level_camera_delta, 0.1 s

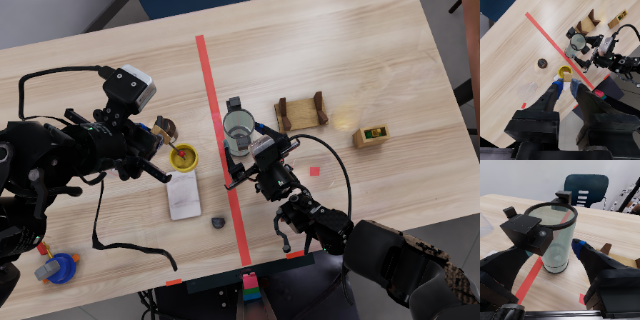R 4 700 206, -54 24 81, 83 1 55, 60. L -122 510 143, 36 86 36, 83 -12 -55, 12. Camera 779, 1 98 21, 100 -1 0

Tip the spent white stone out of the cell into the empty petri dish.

R525490489503482502460 L495526473499499503488
